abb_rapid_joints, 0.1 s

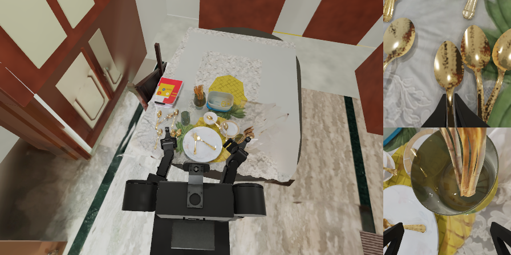R joints -2 -10 -11 -119 0 -24 81, 373 -239 119, 60 -3 -80, -52 -78 -36, 99. L joints 8 -3 -16 91 2 26 -63, 450 172 13, 56 10 -82, 17 -99 0, 9. Camera -132 13 1248, 49 1 -87, 4 -100 1
T_ROB_R: MoveAbsJ [-1.9,-10.5,-10.8,-118.5,-0.1,-24.3,81.1], vmax, fine, tool0;
T_ROB_R: g_MoveTo 99.1;
T_ROB_L: MoveAbsJ [7.9,-3.3,-16.1,90.7,2.0,26.0,-63.4], vmax, fine, tool0;
T_ROB_L: g_MoveTo 9.1;

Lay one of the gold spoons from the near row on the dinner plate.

T_ROB_L: MoveAbsJ [7.8,-3.8,-16.4,94.9,0.4,26.1,-67.5], vmax, fine, tool0;
T_ROB_L: g_MoveTo 0.0;
